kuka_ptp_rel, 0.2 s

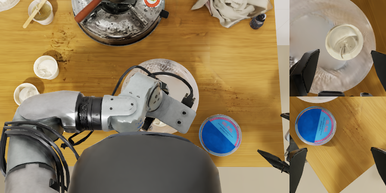R joints 29 -53 -24 -18 20 6 64, 148 -245 128, 37 56 -74, 83 -56 0, 82. L joints -65 27 -76 -16 14 62 -69, 192 -9 64, -9 -18 -98, -89 45 0, 69. Camera 105 13 774, 17 1 -99, 4 -100 0

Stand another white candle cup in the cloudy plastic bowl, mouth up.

R: GRIP(81.8)
L: PTP_REL {A1 6.39, A2 12.81, A3 6.02, A4 -10.10, A5 -1.28, A6 -1.46, A7 0.91}
L: GRIP(69.7)
